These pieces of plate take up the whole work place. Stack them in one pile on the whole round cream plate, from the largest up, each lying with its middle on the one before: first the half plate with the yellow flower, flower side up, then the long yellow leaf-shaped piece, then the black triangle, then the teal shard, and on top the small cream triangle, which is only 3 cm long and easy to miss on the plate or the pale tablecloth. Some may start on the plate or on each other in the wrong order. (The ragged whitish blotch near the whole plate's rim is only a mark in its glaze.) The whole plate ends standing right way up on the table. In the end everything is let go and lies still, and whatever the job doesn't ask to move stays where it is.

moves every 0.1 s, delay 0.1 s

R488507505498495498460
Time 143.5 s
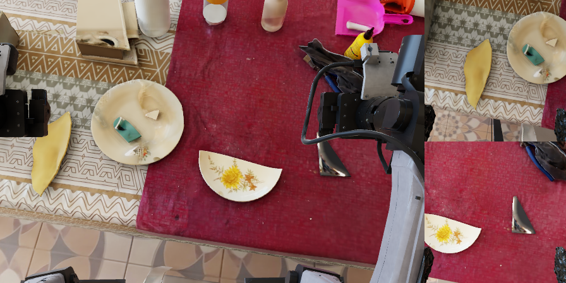C568 R566651325497588547600502503094 L433651322501589546600498501094

R475515509497490497460
R467521513495487495470
R466524516495486495490
R469523519496487494495
R470522518496488495500
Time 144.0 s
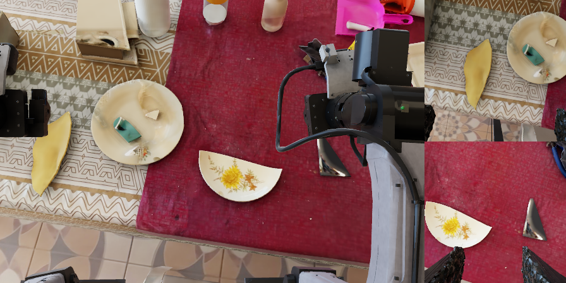C568 R553658328492591541598499522046 L433651322501589546600498501094

R468522518497487495500
R467522518497487495500
R467523518497486495500
R467523518497485495500
R467524518497484495500
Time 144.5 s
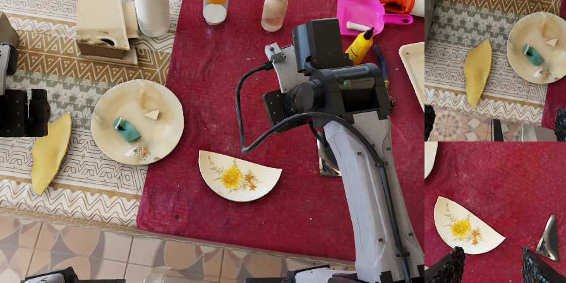C568 R538666333489594534592496540046 L433651322501589546600498501094

R467523517497484495500
R466522517498483495500
R465521517498482496500
R464518518499482497500
R463516520500481497500
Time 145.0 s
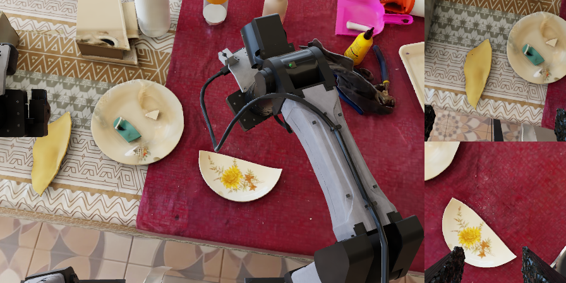C568 R525678338488596524581495558046 L433651322501589546600498501094

R461515520500481498500
R461515519500481499500
R461516518499481499500
R460517517499480500500
R459517516498480501500
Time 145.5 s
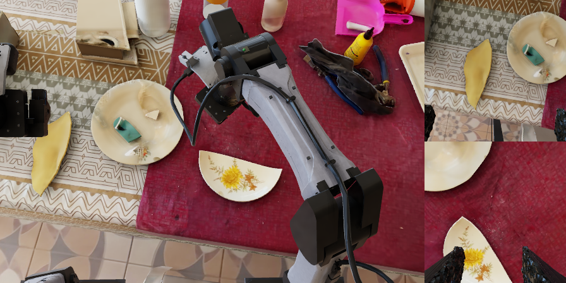C568 R511686345487597519567494574046 L433651322501589546600498501094

R458518514498479501500
R457519513498479502500
R458520512497479502500
R458521511497478502500
R459522511496478502500
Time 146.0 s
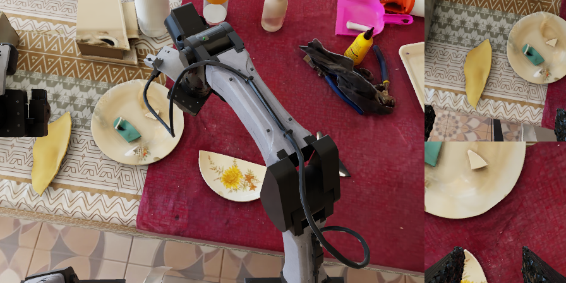C568 R496694352483597515548495587046 L433651322501589546600498501094

R461523507495479502500
R465528503494478501500
R469532498493477501500
R475532495493478500500
R482532492493480501500
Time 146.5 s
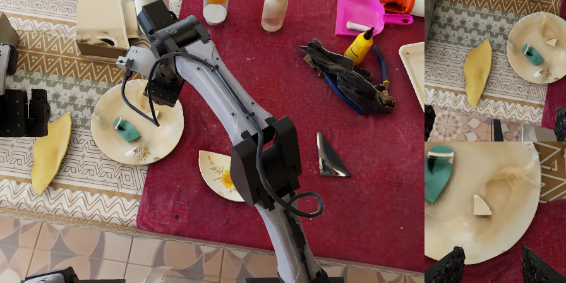C568 R482704359478597510527496596046 L433651322501589546600498501094

R488529490493482501500
R491525490494485501500
R491523492495487502500
R492521493495489502500
R493519493496491502500
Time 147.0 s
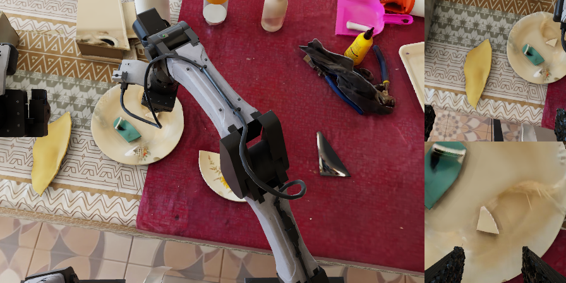C568 R480711358477597503512500599046 L433651322501589546600498501094

R494519493496493502500
R495519493496495501500
R496520492495496501500
R496520492495496501500
R497520491495496501500
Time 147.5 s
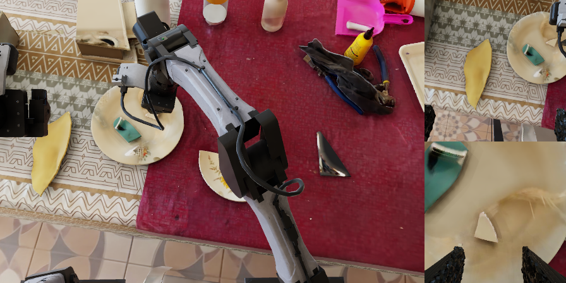C568 R479714358476597503509499600046 L433651322501589546600498501094

R498518491495496500500
R498515491495497500500
R497512492495497501500
R497512492495497500500
R498512491495497500500
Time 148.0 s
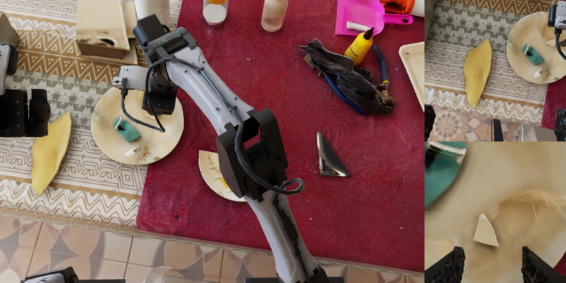C568 R479716358475597502508499600046 L433651322501589546600498501094

R498511492496498500500
R498506494497498500500
R499503496
R499501497
hold
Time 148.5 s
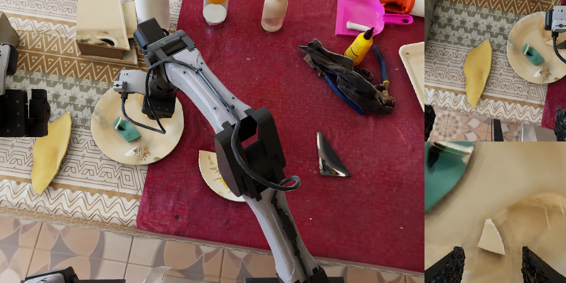C568 R479719356475597499506503600046 L433651322501589546600498501094

R500498499
R500498499
R501498500
R501498500
R501498500
R501498500
R500498500
R500498500
R500498501
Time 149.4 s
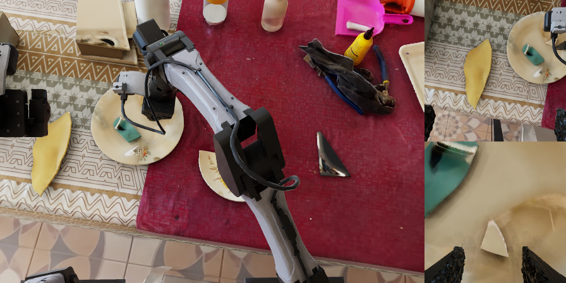C568 R479719356475597498505503600046 L433651322501589546600498501094

hold
hold
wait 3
R499506500499501499500
R498512500498502499500
R499516500497502498500
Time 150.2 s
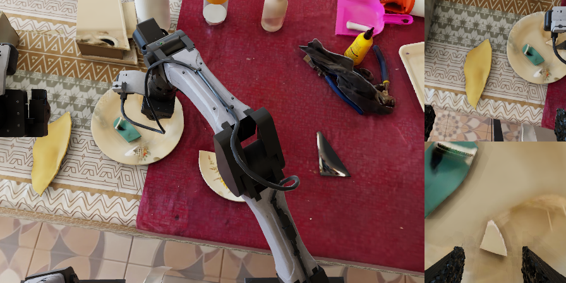C568 R478719356475597499505503600046 L433651322501589546600498501094

R500518499497502498500
R500515499497501498500
R500511499
R500509499
R501509498
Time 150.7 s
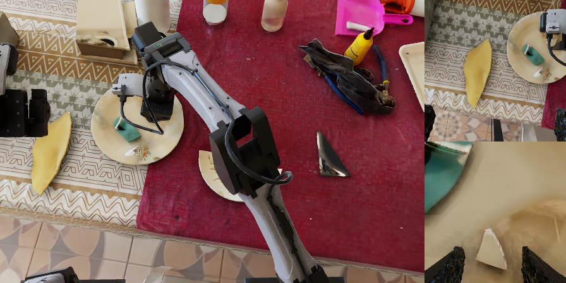C568 R478722356476597497505505600046 L433651322501589546600498501094

R501509498
R501509498
R502509498498502499495
R502509498498502499495
R502509499498502499494
R502508499499501499494
R502508499499501499494
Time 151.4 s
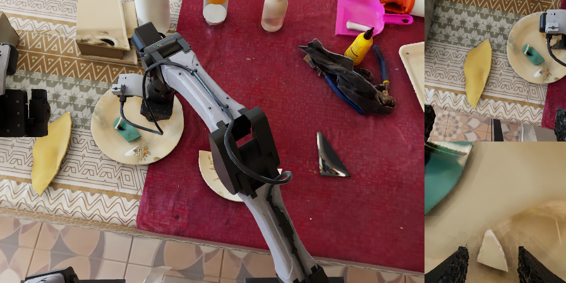C568 R478723356476597496506505600038 L433651322501589546600498501094

R502507499499501499494
R503506498499501498494
R504506498499501498494
R504505498499500498494
R505504498499500498494
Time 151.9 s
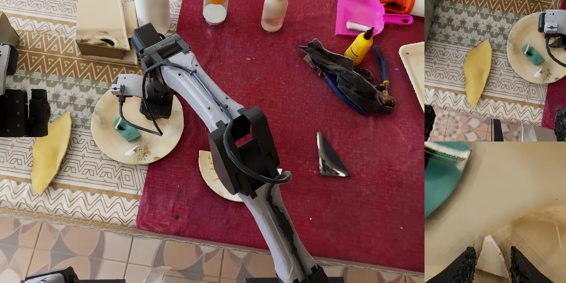C568 R477724356475597496506505600028 L433651322501589546600498501094

R506503500499500497494
R506503499499500497494
R505503498499500497494
R505503497498500498494
R504502497498500498494
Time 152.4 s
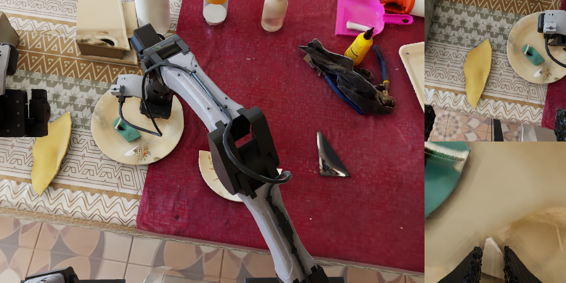C568 R477724356475597497506505600020 L433651322501589546600498501094

R503502497498500498495
R502502496498500498495
R503496497499500499507 L507512506497496498495
R503489497500500500500 L514524511494492497495
R502483498502500501500 L519535516492488496494
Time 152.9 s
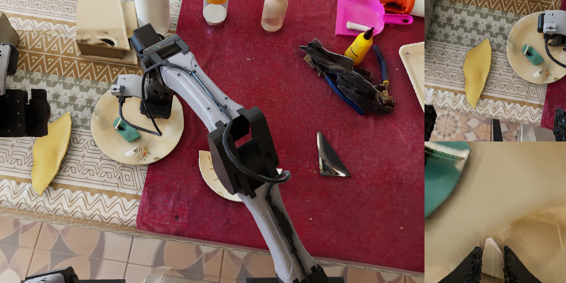C568 R477724356476597497506505600019 L435653322502590544600496502090

R502483497 L512527514494489497494
R506474497 L508525516495486497494
R510465497 L509525518495484498494
R513457498502499502500 L515534519493483497494
R510457500504500503500 L511527515494487498494
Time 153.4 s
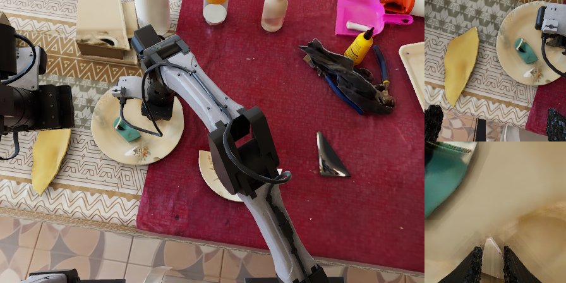C568 R479724354479597493506509599019 L442665328503594534599492514079

R520454504506499505500 L510527515495485499494
R530452506508499506500 L511526516495484499494
R538450508510499507500 L517534518493483499494
R526452514512499508500 L510528513494486499494
R523456517513498509500 L509528513494485500494
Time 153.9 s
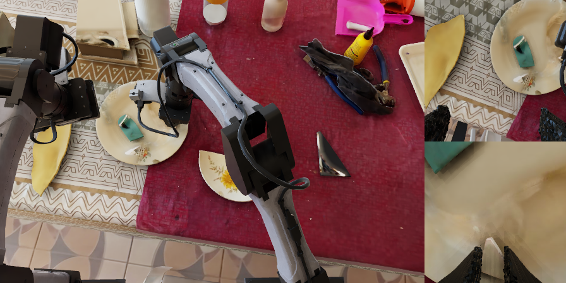C568 R493721350482598488510514598019 L449677334502597525596491528069

R523460517514496509500 L511529514494484500494
R530462514514496509500 L516535517493484500494
R522463516514497509500 L512528512494487501494
R523464519515497509500 L510528512494486501495
R521461521518496510500 L511529512494484501500
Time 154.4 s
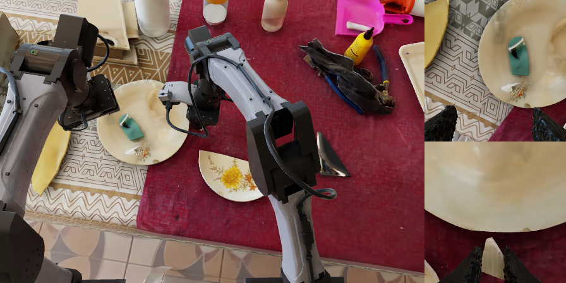C568 R507721349482597485511518598019 L454688339501598517590492542058

R526457519519495510500 L515536515492483501500
R516454523520496510500 L511526512494487502500
R518458525520496510500 L509524512495486502500
R520464523519495510500 L508524513496485502500
R526469519518495509500 L510530514495484502500
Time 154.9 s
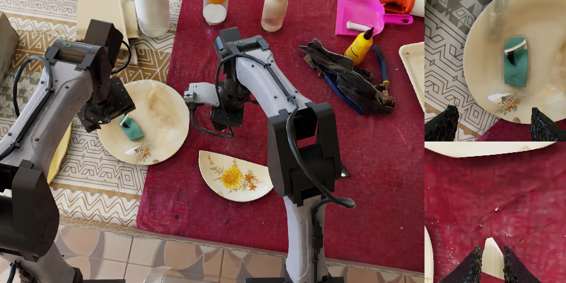C568 R519721348481597485509517598019 L459701343500600507583496556058

R518466522518496509500 L507525509495487503500
R508471524519496509500 L504522506496488503500
R499475525520495509500 L502517505497489503500
R497479522519496509500 L501518505497490503500
R496478524519496509500 L501519504496491503500
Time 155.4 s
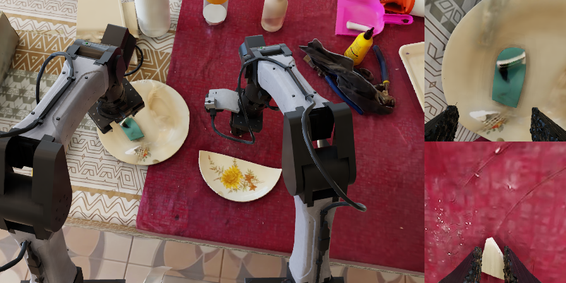C568 R528725346480597485508517598019 L462711345499600501575500566058

R496476526519497509500 L500514502497493503500
R496480526518498508500 L500510502498495503500
R496482526517498506500 L500508501499496503500
R496485526517498506500 L499510500498497503500
R496488526516498505500 L499512498498498503500
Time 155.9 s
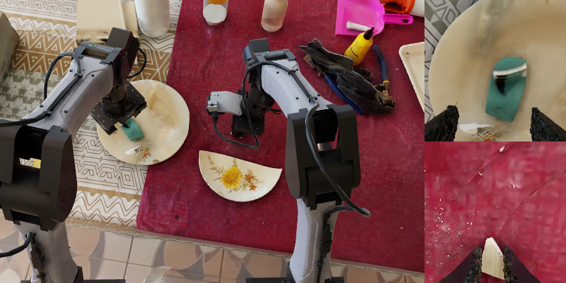C568 R528725346477596487507515599019 L462715347499600500571501570058

R496490526516498505500 L498514496497498503500
R496492526515498505500 L497512495497499503500
R496494525515498505500 L497511492496499503500
R496494525515498504500 L497510491495499503500
R496493525515498504500 L497509491495499503500
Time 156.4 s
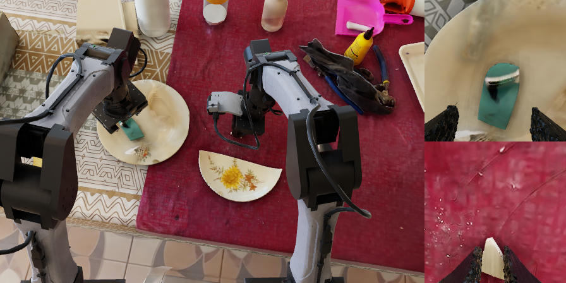C568 R528725346476596488507514599019 L462716348499600502571499570058

R496493525514498504500 L497509491495499503500
R496493525514498504500 L497509491495499503500
R496493525514498504538 L497508491495499503500
R496493525514498504538 L497505492496499503500
R500500500500500500522 L500500500500500500500
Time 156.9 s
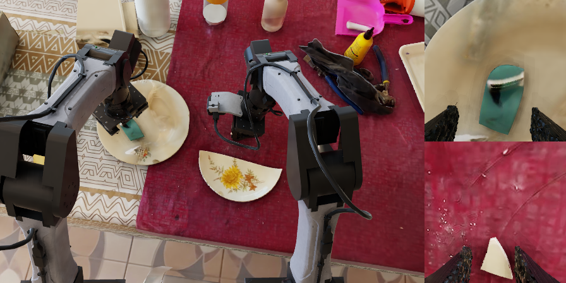C568 R528724344474596485507517598055 L462718347498600500571501571058

R500500500500500500500 L500500500
hold
hold
L500498502
L501498503
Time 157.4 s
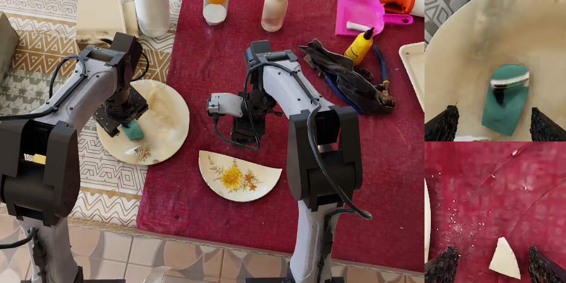C568 R528724344474596485507517598056 L462719347498600499571502571058

L501498503
L505499504500505500500
L510500505500510500500
L511505506499515501500
L510508506499518501500
L505510506498514501500
L502509507499510501500
L502507508499506501500
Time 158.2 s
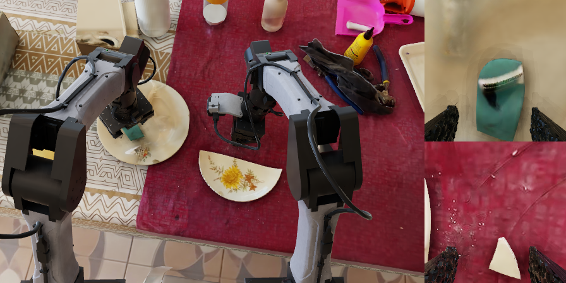C568 R528724344474596485507517598056 L465724346497600494579506561058

L502504509500505500500
L501503508501504500500
L501503506500503500500
L500503506
L501503506
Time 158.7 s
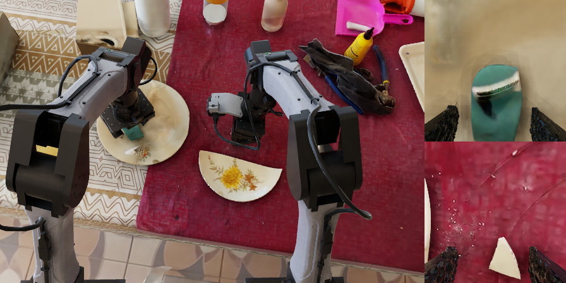C568 R528724344474596485507517598056 L465724347497600494580506559058

L500502505500503500495
L501502505500503500495
L500502505500503500492
L500501504500502500492
L500501502500501501492
